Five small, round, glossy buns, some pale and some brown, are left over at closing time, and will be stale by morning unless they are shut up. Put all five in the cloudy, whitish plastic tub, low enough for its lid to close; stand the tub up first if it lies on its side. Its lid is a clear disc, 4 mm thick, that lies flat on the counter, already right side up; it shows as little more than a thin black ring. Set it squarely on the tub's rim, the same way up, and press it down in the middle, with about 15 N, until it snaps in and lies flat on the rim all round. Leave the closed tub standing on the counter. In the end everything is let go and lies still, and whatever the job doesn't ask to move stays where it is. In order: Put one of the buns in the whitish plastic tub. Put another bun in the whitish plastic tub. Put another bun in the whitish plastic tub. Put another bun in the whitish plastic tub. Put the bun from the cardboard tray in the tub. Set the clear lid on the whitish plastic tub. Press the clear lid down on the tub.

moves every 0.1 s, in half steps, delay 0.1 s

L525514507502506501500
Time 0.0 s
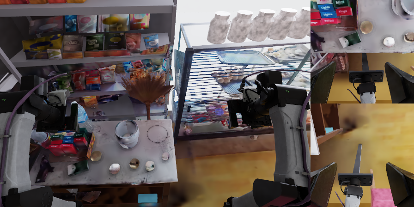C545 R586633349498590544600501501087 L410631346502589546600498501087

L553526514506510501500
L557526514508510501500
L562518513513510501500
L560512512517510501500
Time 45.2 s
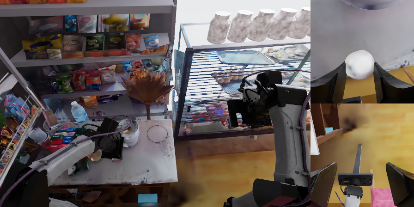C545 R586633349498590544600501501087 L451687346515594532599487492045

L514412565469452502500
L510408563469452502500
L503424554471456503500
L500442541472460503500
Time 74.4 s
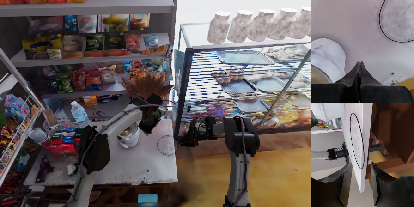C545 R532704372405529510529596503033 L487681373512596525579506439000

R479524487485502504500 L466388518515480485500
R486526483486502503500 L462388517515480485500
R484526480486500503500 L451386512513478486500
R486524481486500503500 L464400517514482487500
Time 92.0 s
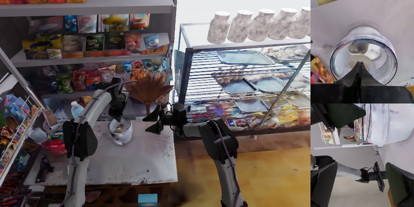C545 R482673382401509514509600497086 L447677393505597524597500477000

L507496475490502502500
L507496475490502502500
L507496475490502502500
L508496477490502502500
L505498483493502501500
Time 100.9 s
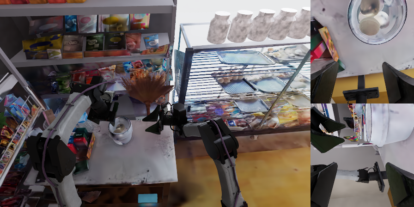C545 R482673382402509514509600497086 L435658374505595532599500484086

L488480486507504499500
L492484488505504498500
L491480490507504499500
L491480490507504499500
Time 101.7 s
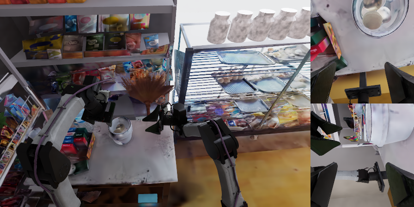C545 R482673382402509514509600497086 L433655371507594534598500482086

L501504503
L502502505
L502502505
L502500505
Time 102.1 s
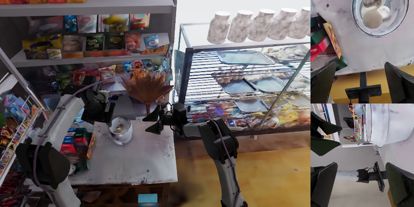C545 R482673382402509514509600497086 L433655371507594534598500482086

L502500505
L502500505
L502500505
L502500505
L500502504
L500502504
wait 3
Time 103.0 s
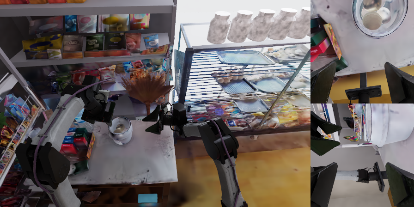C545 R482673382402509514509600497086 L433655371507594535598500482086

hold
hold
hold
hold
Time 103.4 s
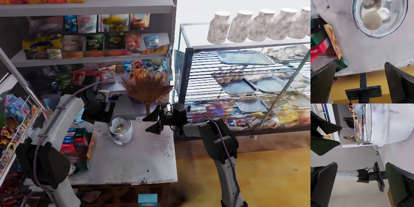C545 R482673382402509514509600497086 L433655371507594535598500482086

hold
hold
hold
hold
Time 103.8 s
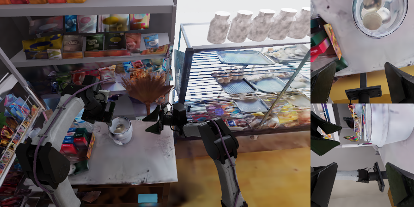C545 R482673382402509514509600497086 L433655371507594535598500482086

hold
hold
hold
hold
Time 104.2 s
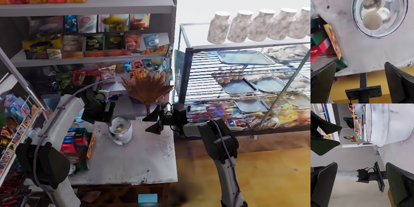C545 R482673382402509514509600497086 L433655371507594535598500482086

done
